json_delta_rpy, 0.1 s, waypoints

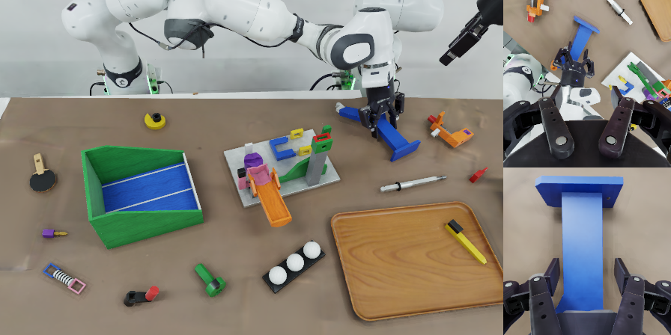R 289 379 28, 39 27 -88, 43 -90 -8, 63. L 333 421 341, -12 -28 -95, 80 -59 7, 64. Camera 1030 -45 896, -58 3 -82, 2 100 2

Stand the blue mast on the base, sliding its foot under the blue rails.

{"right": {"position": {"x": 2.6, "y": 5.7, "z": 0.5}, "rotation": {"roll": 0.0, "pitch": -0.4, "yaw": 0.1}, "grip": 0.67}, "left": {"position": {"x": -0.3, "y": -0.3, "z": 0.0}, "rotation": {"roll": -0.2, "pitch": -0.2, "yaw": 0.2}, "grip": 0.74}}
